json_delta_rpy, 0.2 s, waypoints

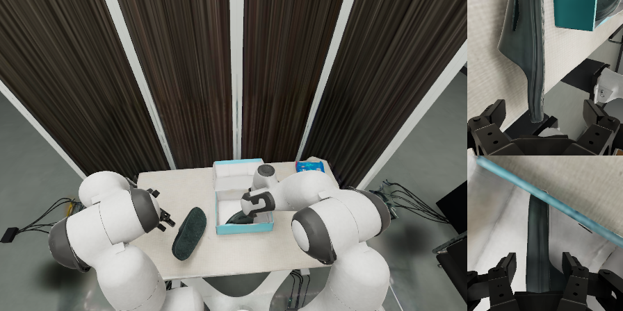R 494 -60 82, 6 5 -100, -82 -57 -8, 51. L 343 345 148, -34 -69 -64, -6 -66 74, 85. Camera -57 22 1117, 65 3 -76, 3 -100 -2

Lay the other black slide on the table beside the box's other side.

{"right": {"position": {"x": 1.0, "y": -0.4, "z": -1.1}, "rotation": {"roll": 0.0, "pitch": -0.1, "yaw": 0.0}, "grip": 0.13}, "left": {"position": {"x": -0.4, "y": 3.7, "z": 3.4}, "rotation": {"roll": 0.2, "pitch": 0.5, "yaw": -0.2}}}
